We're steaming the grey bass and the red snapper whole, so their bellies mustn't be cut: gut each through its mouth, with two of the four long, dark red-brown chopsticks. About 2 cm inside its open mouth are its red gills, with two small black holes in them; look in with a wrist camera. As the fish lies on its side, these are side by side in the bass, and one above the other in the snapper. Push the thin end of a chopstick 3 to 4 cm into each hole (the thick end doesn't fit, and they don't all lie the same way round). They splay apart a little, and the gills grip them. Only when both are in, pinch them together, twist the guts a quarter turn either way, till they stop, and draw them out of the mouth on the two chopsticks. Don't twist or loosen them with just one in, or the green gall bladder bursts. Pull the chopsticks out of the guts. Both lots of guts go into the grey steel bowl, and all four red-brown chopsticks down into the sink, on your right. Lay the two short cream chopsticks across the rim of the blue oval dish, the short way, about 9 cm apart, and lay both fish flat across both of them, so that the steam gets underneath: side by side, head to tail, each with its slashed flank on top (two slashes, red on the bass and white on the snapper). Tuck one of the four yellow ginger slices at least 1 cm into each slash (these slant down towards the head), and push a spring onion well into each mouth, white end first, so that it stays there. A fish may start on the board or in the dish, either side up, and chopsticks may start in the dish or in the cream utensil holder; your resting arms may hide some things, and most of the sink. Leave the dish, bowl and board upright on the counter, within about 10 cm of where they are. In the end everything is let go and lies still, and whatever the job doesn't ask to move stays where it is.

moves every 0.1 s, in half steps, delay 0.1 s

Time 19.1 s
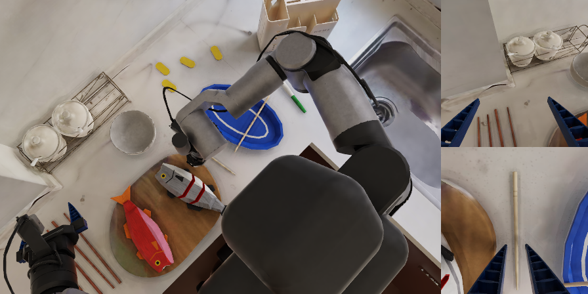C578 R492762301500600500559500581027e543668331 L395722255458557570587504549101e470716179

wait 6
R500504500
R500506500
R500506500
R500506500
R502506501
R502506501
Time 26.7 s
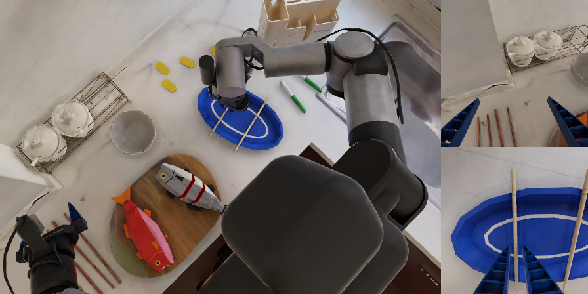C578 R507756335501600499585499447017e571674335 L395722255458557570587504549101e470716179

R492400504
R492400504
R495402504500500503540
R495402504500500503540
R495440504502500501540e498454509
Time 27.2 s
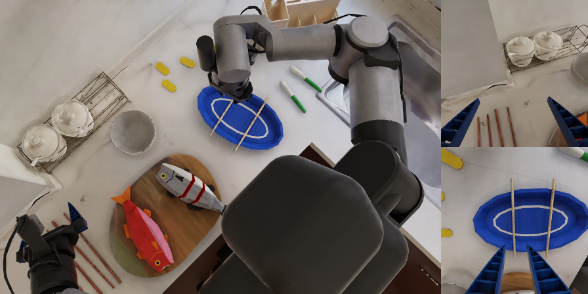C578 R507733336501600499585499447041e571666337 L395722255458557570587504549101e470716179

R493478502502500501540e498472506
R499498502500498500536
R498498499499500502520
R498500499499500502506
hold
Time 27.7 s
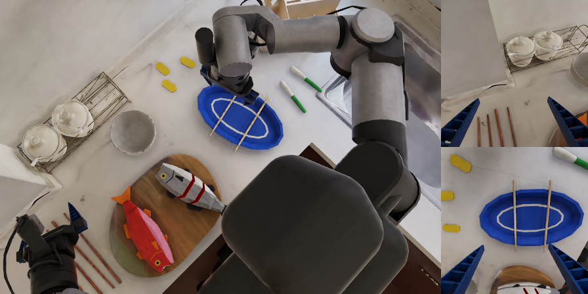C578 R506728336500600500585500447098e571661338 L395722255458557570587504549101e470716179

hold
hold
R492502491499494502500e493502500
R471506468496478502500e473506500
R444512438495456504500e445510496
R420514410494438505500e422510491
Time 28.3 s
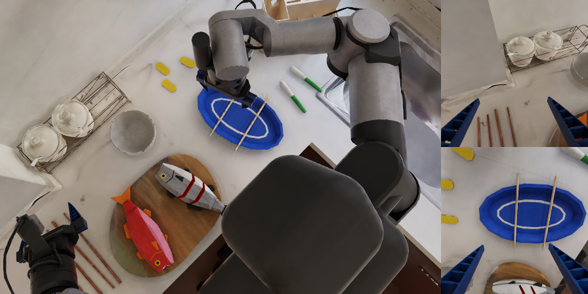C578 R501730330499600497593500463098e564662337 L395722255458557570587504549101e470716179

R411516388495422506500e402508484
R412514371498412506500e391502476
R420514363501406506500e385496464
R432512364504402505500e386488455
R449514374506406502500e394484448
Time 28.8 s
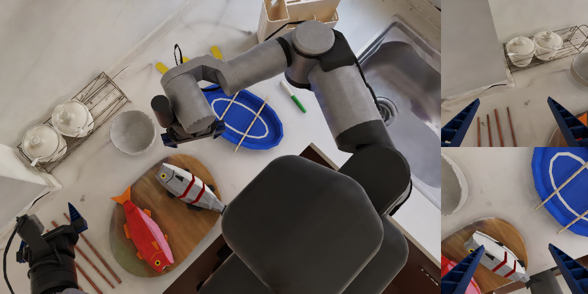C578 R481734297498600494591505542098e541663331 L395722255458557570587504549101e470716179

R466514389510416500500e406480445
R478514409510428500500e424480448
R486510435507446500500e446484459
R495506464506468499500e468490473
R497502488503488500500e487494488
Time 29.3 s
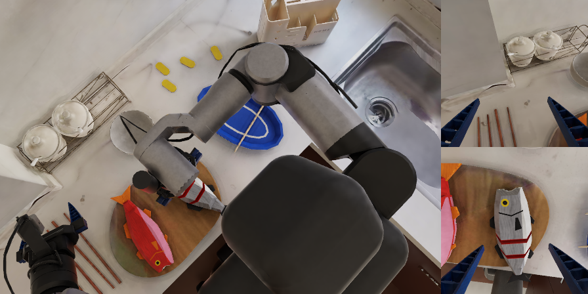C578 R476738276500600499553500585098e523660320 L395722255458557570587504549101e470716179

hold
hold
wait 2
R497536500e499520494
R493606502e499556484
R503626502e502568481
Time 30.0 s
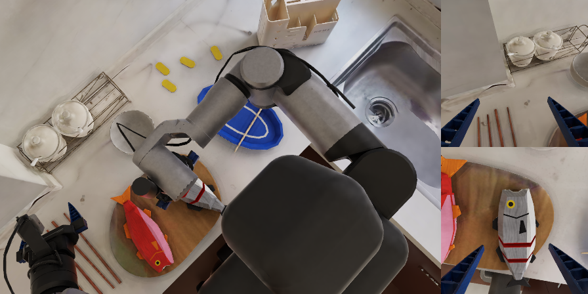C578 R473746277499600500552501585098e522662319 L395722255458557570587504549101e470716179

R513570500e503538490
R507518498
hold
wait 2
R500504500
R500506500
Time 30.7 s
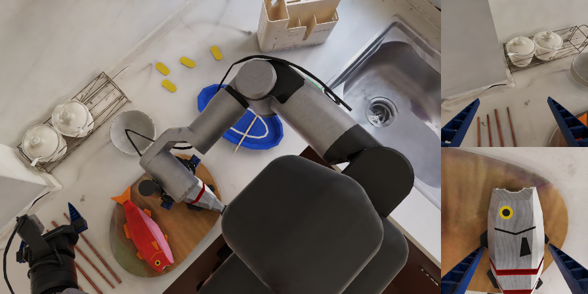C578 R475755277500600500552500585098e522668317 L395722255458557570587504549101e470716179

R500504500500500500460
R500502500500498500460
R500500500500498500460
R500500500500500500460
R500500500500500500460
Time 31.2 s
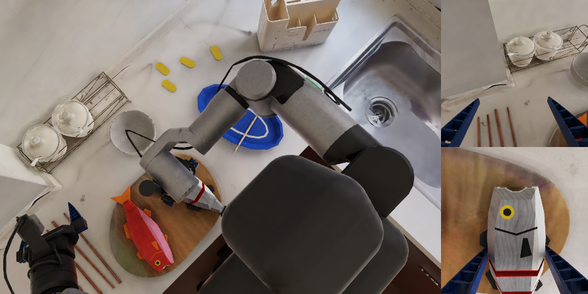C578 R475756277500600500552500585077e522668317 L395722255458557570587504549101e470716179

R500500500500500500460
R500468500
R500434500
R493416502
R493416502
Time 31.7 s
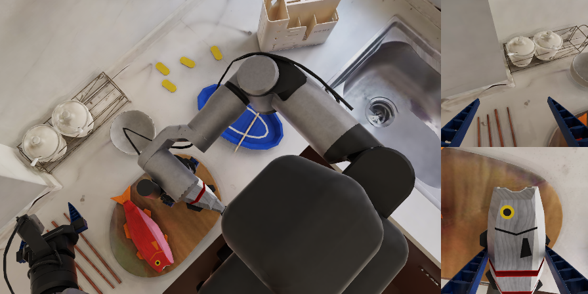C578 R476746276501600499552500585077e522664318 L395722255458557570587504549101e470716179

R496448502
R494480501
R499496502
hold
hold
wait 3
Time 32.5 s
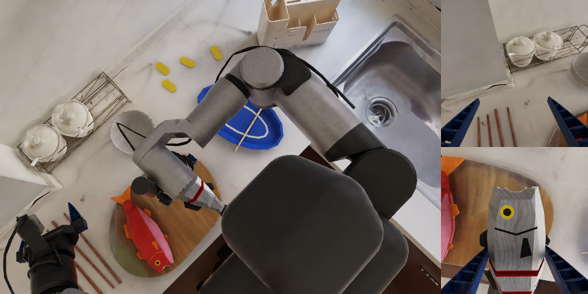C578 R475740277500600500552500585077e523660320 L395722255458557570587504549101e470716179

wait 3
R502498497496500499490e506502505
R512490487483498500490e523512520
R521480478464498501490e551524538
R528466476449496504490e576532552
R529448484443496512490e598536556
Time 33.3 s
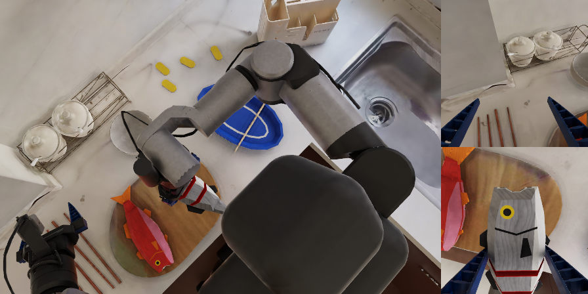C578 R479735273500597477548520585077e532663325 L395722255458557570587504549101e470716179

R527434498444500521490e616536552
R526428515450502527490e625530544
R528426529459502532490e628520533
R530430540469504532490e620510523
R528440539478504529490e603502512
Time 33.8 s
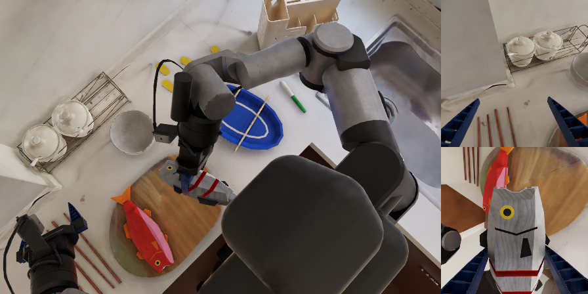C578 R486716277479577440535563569077e559669335 L395722255458557570587504549101e470716179

R523456532486504522490e579498504
R517474518493502512490e546498502
R507492508e517498500
R501498498
hold
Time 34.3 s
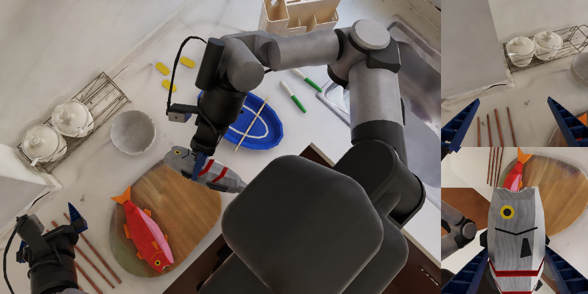C578 R489709281470571436528570565077e572668337 L395722255458557570587504549101e470715179

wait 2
L502498507e496498499
L511496526500506497500e481492498
L524494551500514493500e462484497
L536494569498518489500e448476496
L548502576494522488500e436466495
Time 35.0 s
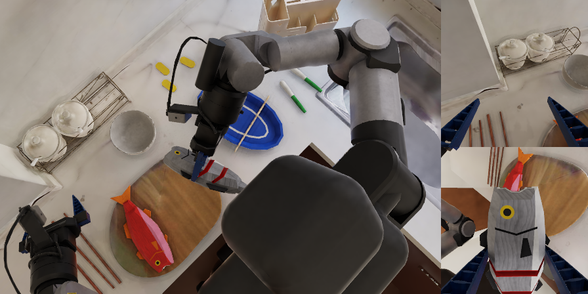C578 R489709281470571436528571565077e572668337 L400722264466560573591499542101e463712178

L556514572489522484500e428456493
L560532557482518481500e423444492
L555546534474514481500e420436493
L544560505467506480500e423426492
L525570474462496481500e430420490
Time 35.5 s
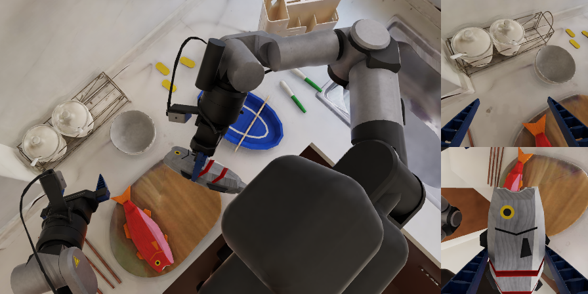C578 R489709281470571436528571565077e572668337 L414731275488576564594488532101e445698175

L504574445458490483500e438416489
L483570420458480486500e448416486
L465560404460472490500e459416484
L456548395464470495500e469422484
L452534397468470499500e478430483
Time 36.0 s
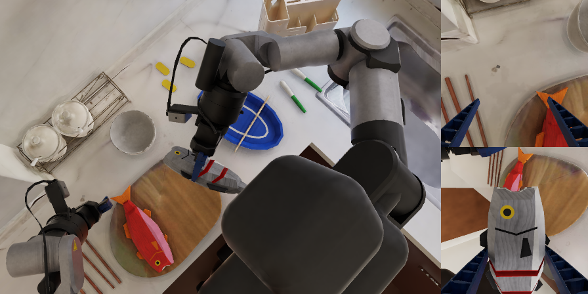C578 R489709281470571436528571565077e572668337 L410747255489595531583492554101e433678172

L455522406474472498500e485442486
L462512427482476501500e490458490
L475506456489486502500e495474494
L490502483496496499500e498490499
L497500498
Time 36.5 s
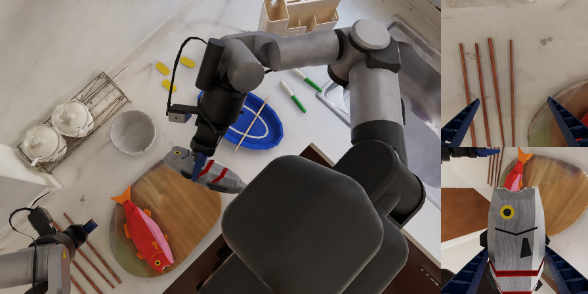C578 R489709281470571436528571565077e572668337 L402751239486598515573500568101e430668170

hold
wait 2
L497520500e502510501
L497560500e507532508
L502574494498502499500e510538507
L506544492e506522502
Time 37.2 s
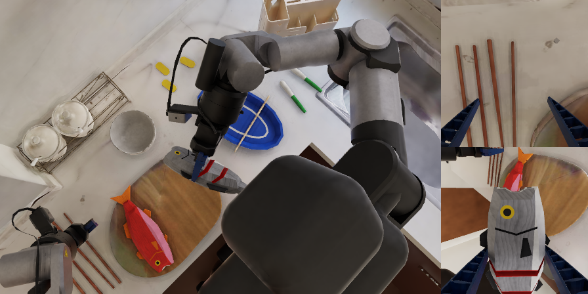C578 R489709281470571436528571565077e572668337 L402759240486598515574500568101e430671171

L502512497
hold
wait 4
L501502498500500500494
L501500498500500500494
L501500498500500500488
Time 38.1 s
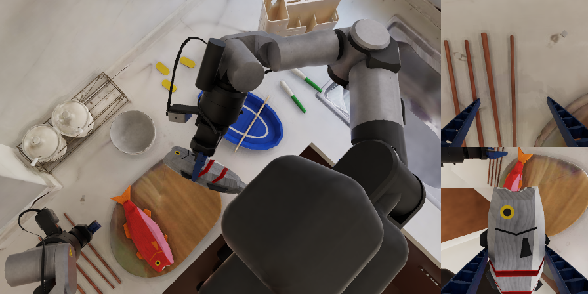C578 R489709281470571436528571565077e572668337 L402761239486598515574500568096e431673171

L501500498500500500488
L500498500500500500488
L500498500500500500488
L500498500500500500488
L500498500500500500488
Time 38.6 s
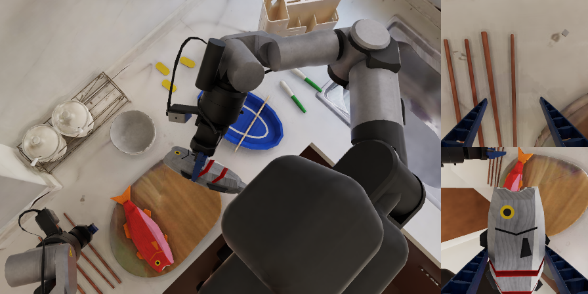C578 R489709281470571436528571565077e572668337 L402761239486598515574500568074e431673171

L502498501500500500488
L502498501500500500488
L500498500500500500488
L500498500500500500488
L500498500500500500488
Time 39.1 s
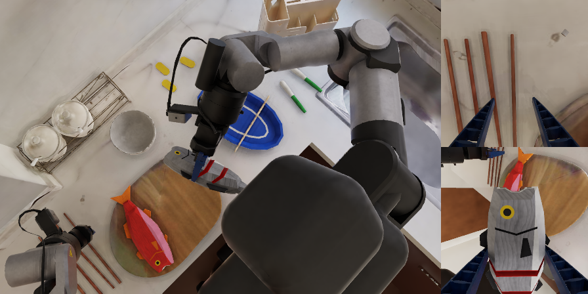C578 R489709281470571436528571565077e572668337 L402761239486598515573500568051e431673171

L499498502500500500488
L499500502500500500488
L499500502502500501488
L500498503502500501488
L502498501500500500488
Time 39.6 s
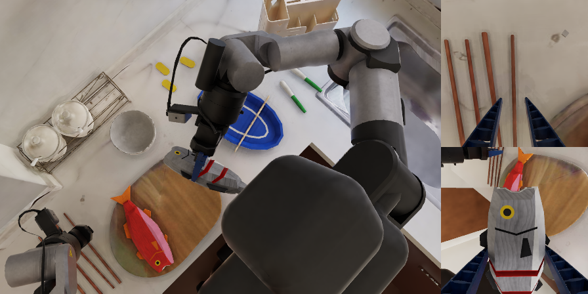C578 R489709281470571436528571565077e572668337 L402761239486598515573500568029e431673171

L500498500500500500489
L499498502500500500494
hold
hold
hold
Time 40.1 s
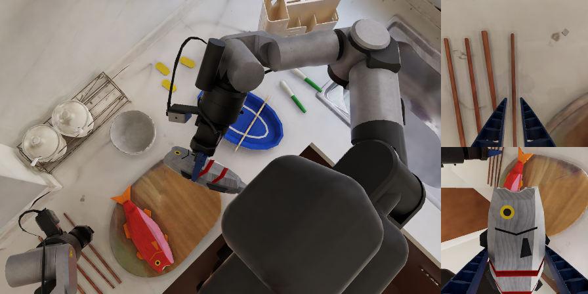C578 R489709281470571436528571565077e572668337 L402761239486598515573500568019e431673171

hold
L499504502
L500510500
L500510500
L501510498
L502508497
L502508497
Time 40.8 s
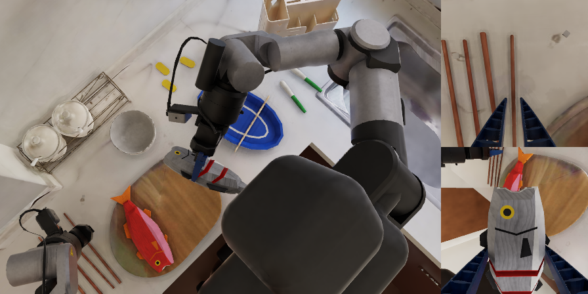C578 R489709281470571436528571565077e572668337 L402762239486598515573500568019e431674171

L502508497
L501510498
L500510497
L502508497
L502508497
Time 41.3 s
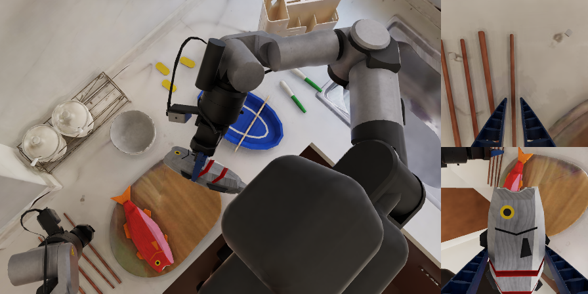C578 R489709281470571436528571565077e572668337 L402763239486598515573500568019e431675172

L502508497
L502508497
L501510496
L502510497
L502508497
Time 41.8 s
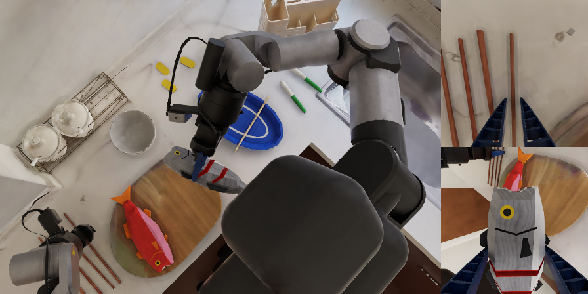C578 R489709281470571436528571565077e572668337 L402765239486598516573500568019e431675172

L500500500
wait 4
L500498500
L500498500500500500494
L500500500500500500494
L500500500500500500491
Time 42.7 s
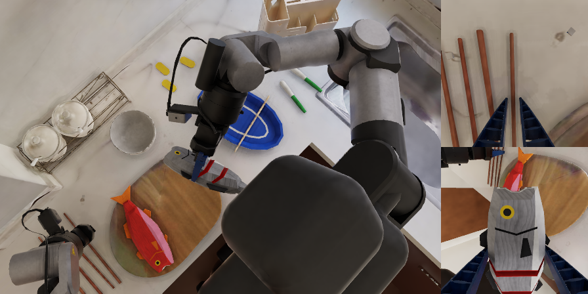C578 R489709281470571436528571565077e572668337 L402765239486598515573500568014e431675172

L500500500500500500492
L500500500500500500494
L500500500500500500495
L500500500500500500495
L500500500500500500495
L500454500500500500504
L500410500
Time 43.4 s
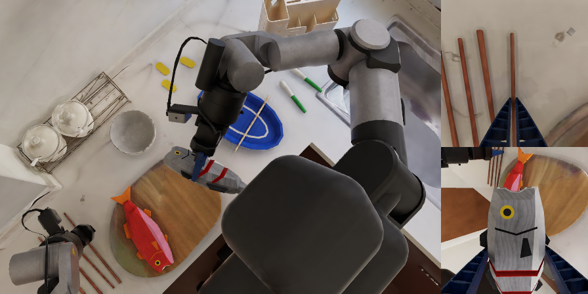C578 R489709281470571436528571565077e572668337 L402763239487598515573500568006e431675172

L491430506
L495478504
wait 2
L502498501e501498498
L503498502500504500500e501498498
L505498506500508500500e500500500
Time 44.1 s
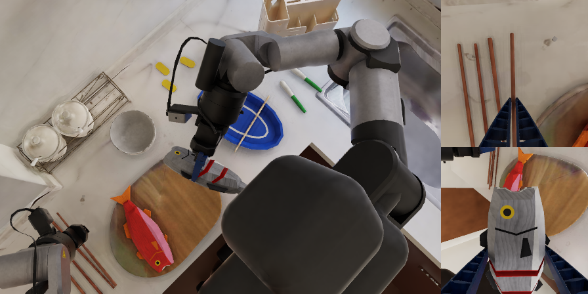C578 R489709281470571436528571565077e572668337 L402753240486598515574500568006e430669170

L507498510501512498500e499500502
L509496514501516498500e499500504
L508496516501518498500e498498506
L510496520502522497500e497498508
L512494524504526498500e496500509
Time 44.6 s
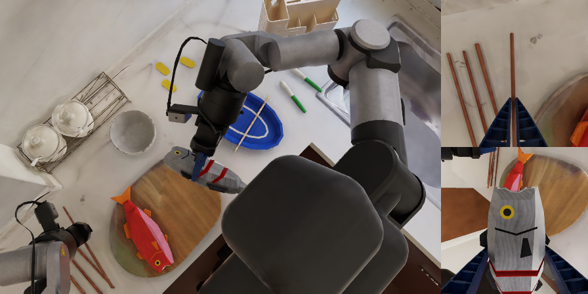C578 R489709281470571436528571565077e572668337 L404752243491598518584498554006e429669172

L514492525504528498500e497500510
L517490528504530498500e496498512
L517490530506532499500e495498514
L518488533506536499500e495498516
L518486533506538499500e494498518
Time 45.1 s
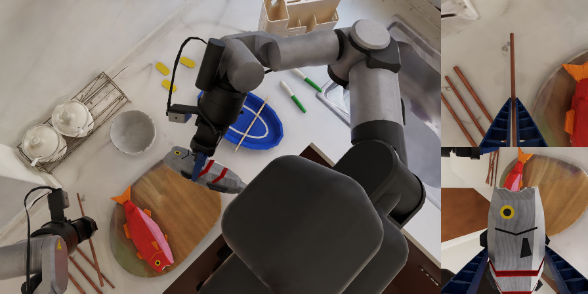C578 R489709281470571436528571565077e572668337 L409750250499597524596495526006e428669175

L520484537508540499500e494498518
L521484538510540500500e494496518
L521482538510542500500e496496519
L523480540512544501500e494496521
L522478541513544502500e494496521
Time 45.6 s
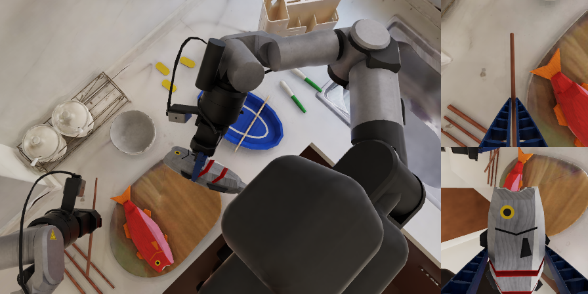C578 R489709281470571436528571565077e572668337 L415746259510595530599494486006e427668179

L523476542513544502500e494494521
L525474544515546504500e495494524
L525472544516546505500e496494522
L525470544518546506500e496492522
L525470544518546506500e496492522
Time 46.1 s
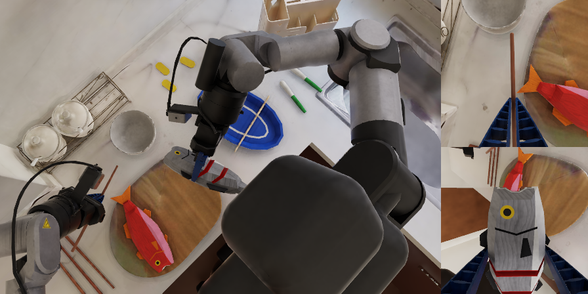C578 R489709281470571436528571565077e572668337 L422739270521591537583503445006e426666184

L525468544520546507500e495492524
L526466542521546506500e496492522
L524466541522544507500e496490522
L523466540521542508500e497490520
L523466540523542510500e498490523
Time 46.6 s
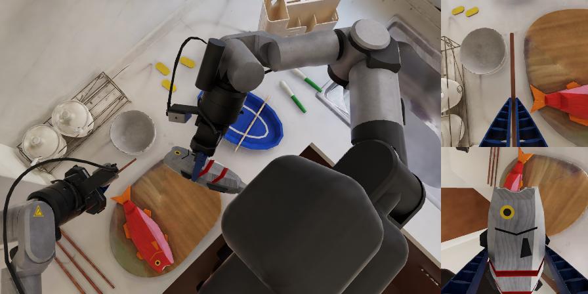C578 R489709281470571436528571565077e572668337 L428730280532585542552521417006e425664190

L526464539523542510500e497490520
L524464538523538510500e497490520
L524464535523536510500e498490519
L522464534523536510500e498490519
L520464533523534510500e498488519
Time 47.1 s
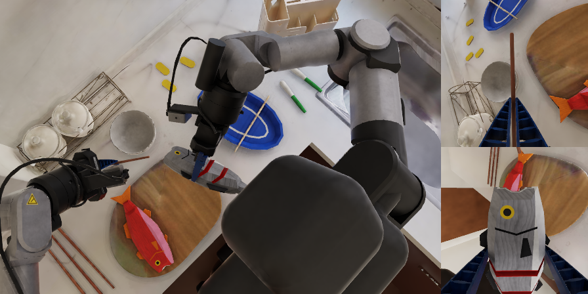C578 R489709281470571436528571565077e572668337 L435721290542578546516544411006e424661195

L520466530523532510500e500488517
L520468527523530510500e499490514
L518468526521526508500e501492516
L516470525520524507500e501492516
L515472524518522509500e501490516
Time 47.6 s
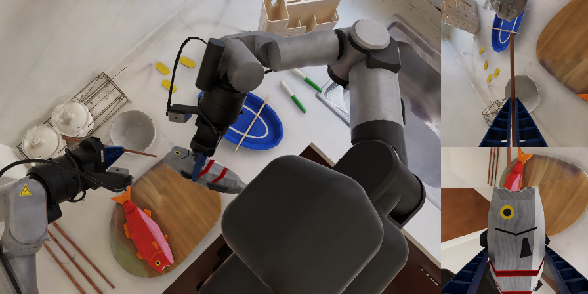C578 R489709281470571436528571565077e572668337 L440713296549572549489561422006e424659198

L514476521517520508500e500490513
L512478517515518506500e500492513
L509480514512514507500e500494510
L508482513511512506500e500496510
L508486513509510504500e501496508
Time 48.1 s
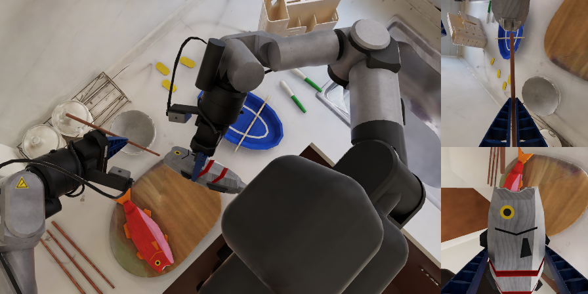C578 R489709281470571436528571565077e572668337 L444707300552569550473569433006e424657201

L504490508506506502500e501496506
L502494504504504501500e500498503
Le500500503
hold
hold
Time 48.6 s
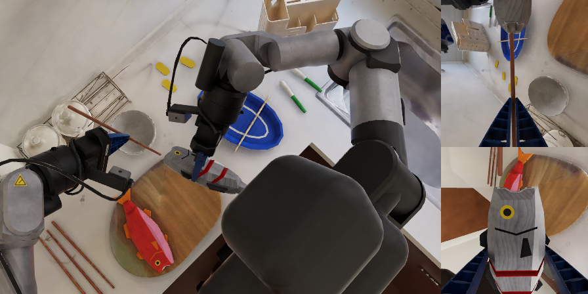C578 R489709281470571436528571565077e572668337 L444706301553568551470571436006e424657202

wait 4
L504510508
L509520514
L515526514
L516526509
L520518500
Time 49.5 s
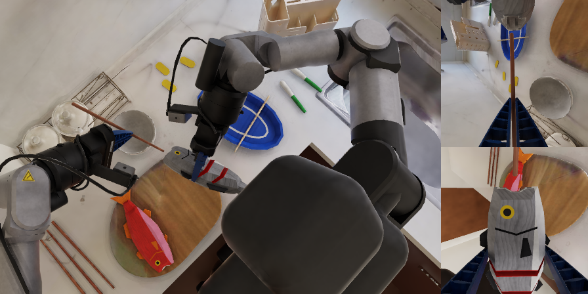C578 R489709281470571436528571565077e572668337 L446709304553568551470571437006e425659203

L523510492
L518506489
L509504492
L508504493
L510504493
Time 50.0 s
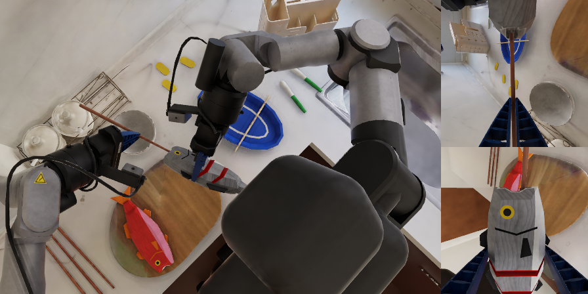C578 R489709281470571436528571565077e572668337 L450710303553568551470571437006e424659202

L512504491
L510504490
L510504490
L509504492
L505504496
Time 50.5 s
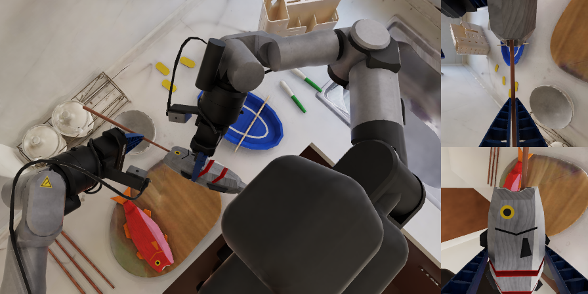C578 R489709281470571436528571565077e572668337 L452710302553568551470571437006e424659201

L502504497
L502504497
L502504497
L500504497
L500504497
L500504497
L501504496
L501504496
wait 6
L504500498
L507500498
L507500498
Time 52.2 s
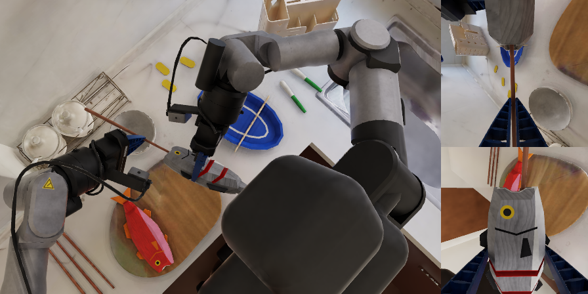C578 R489709281470571436528571565077e572668337 L453711301553568551470571436006e424659200

L507500498
L508498496
L508498496
L508500496
L509500494
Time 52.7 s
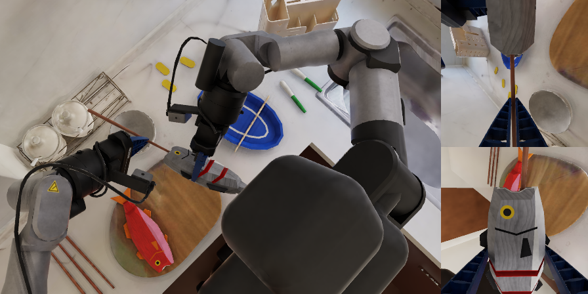C578 R489709281470571436528571565077e572668337 L456710300553568551470571436006e424658199

L509500494
L507500498
L507500498
L507500498
L508500496
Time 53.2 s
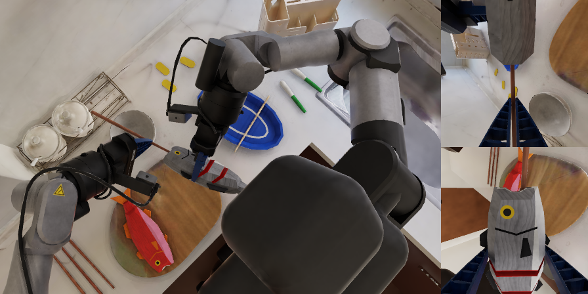C578 R489709281470571436528571565077e572668337 L458710299553568551470571436006e424658197

L505500496
L507500498
L507498498
L511498496
L507498498
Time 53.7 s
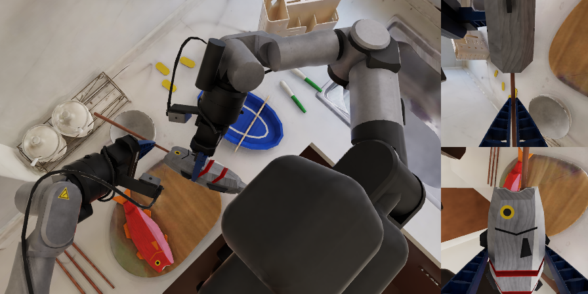C578 R489709281470571436528571565077e572668337 L460710298553568551470571436006e424657196

L507500498
L508500496
L511500496
L507500498
hold
